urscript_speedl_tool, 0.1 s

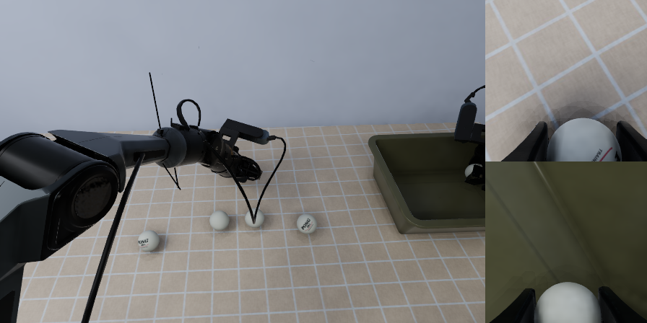R 497 490 441, 10 93 34, 44 -35 83, 39. L -19 514 479, 26 82 51, 89 0 -45, 38. Camera 537, -1 71 70, 100 2 0

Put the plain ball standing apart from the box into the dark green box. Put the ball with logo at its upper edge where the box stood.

speedl(in_tool([0.000, -0.010, 0.027, 0.00, 0.02, 0.04]), a=5) # right
rq_move(169) # right
speedl(in_tool([-0.013, -0.001, 0.014, -0.01, 0.02, 0.02]), a=5) # left
rq_move(169) # left
